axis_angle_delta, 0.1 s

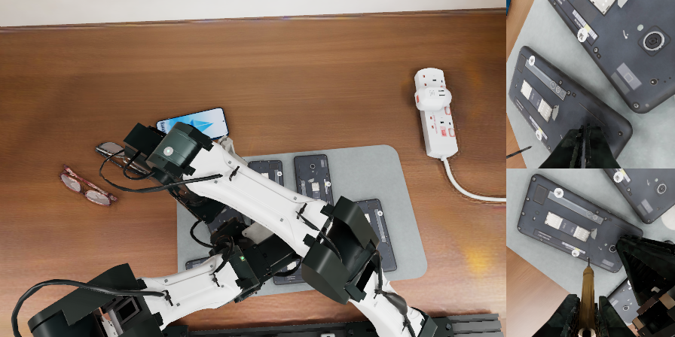R 249 107 117, 0 -4 -100, -67 -74 3, 10. L 226 55 24, 64 11 -76, -56 -61 -56, 0. Camera 35 20 886, 34 0 -94, -3 -100 -1

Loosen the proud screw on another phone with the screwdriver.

right position: 0.4 0.0 0.6; rotation: 0.29 0.09 -0.95 4.8; gripper: 0.0
left position: -0.3 0.1 -0.4; rotation: 0.24 0.97 0.06 1.2
